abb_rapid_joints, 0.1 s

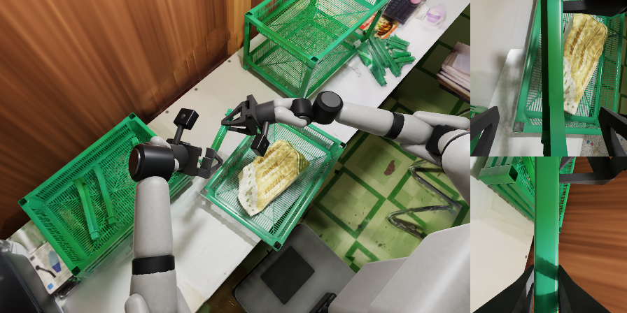R joints -8 46 -21 -122 -43 -14 -31, 510 -51 202, 60 68 -42, 36 24 90, 20. L joints -44 36 -36 -99 18 63 -72, 476 56 200, -15 -61 -78, -85 -31 42, 90. Camera 216 195 861, 29 -27 -92, -68 -73 0
T_ROB_R: MoveAbsJ [-7.8,46.2,-21.3,-121.8,-42.6,-13.7,-30.6], vmax, fine, tool0;
T_ROB_R: g_MoveTo 19.7;
T_ROB_L: MoveAbsJ [-43.7,35.6,-36.1,-98.9,18.1,63.2,-71.6], vmax, fine, tool0;
T_ROB_L: g_MoveTo 90.0;

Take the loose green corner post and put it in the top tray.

T_ROB_R: MoveAbsJ [-7.5,46.3,-21.1,-122.0,-42.7,-13.5,-30.4], vmax, fine, tool0;
T_ROB_R: g_MoveTo 0.0;
T_ROB_L: MoveAbsJ [-43.2,35.0,-36.7,-98.8,17.8,63.7,-70.8], vmax, fine, tool0;
